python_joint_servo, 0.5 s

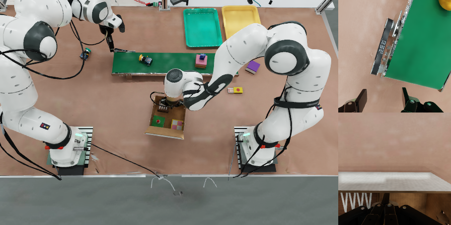R joints 24 29 40 -132 -36 149 101, 183 -46 41, -2 1 -100, -14 -99 0, 1. L joints -20 27 0 -105 0 119 50, 546 325 122, -21 8 -97, -92 -35 17, 61. Camera -224 -12 1124, 33 -2 -95, -1 -100 1
right.servo_j([0.420, 0.506, 0.704, -2.303, -0.622, 2.608, 1.763])
right.gripper.move(0.001)
left.servo_j([-0.348, 0.471, -0.002, -1.830, 0.004, 2.079, 0.869])
left.gripper.move(0.061)

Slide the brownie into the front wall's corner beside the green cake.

right.servo_j([0.478, 0.548, 0.671, -2.232, -0.643, 2.573, 1.797])
left.servo_j([-0.317, 0.609, 0.075, -1.665, -0.013, 1.968, 0.665])
